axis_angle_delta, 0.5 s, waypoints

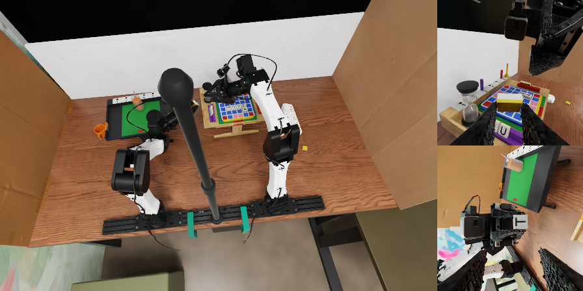R 402 -20 332, 10 90 -42, 25 -43 -87, 52. L 408 47 285, 50 -86 10, -86 -50 1, 21. Camera -194 -10 1011, 48 -3 -88, -10 -99 -2

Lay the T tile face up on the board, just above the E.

right position: 0.1 0.0 -0.2; rotation: -0.53 0.75 -0.41 0.3; gripper: 5.2
left position: -0.5 -0.4 1.8; rotation: -0.43 -0.78 -0.46 2.5; gripper: 0.9
